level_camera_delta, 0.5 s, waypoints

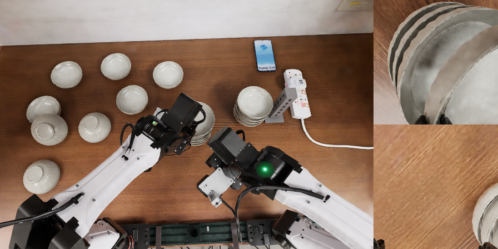R 84 650 121, -24 95 20, -71 -31 64, 52. L -9 657 225, 22 92 34, 50 -40 77, 9. Camera 793, -1 93 36, 100 1 0

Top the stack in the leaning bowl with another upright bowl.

R500500500500500500501 L498515497496500503491
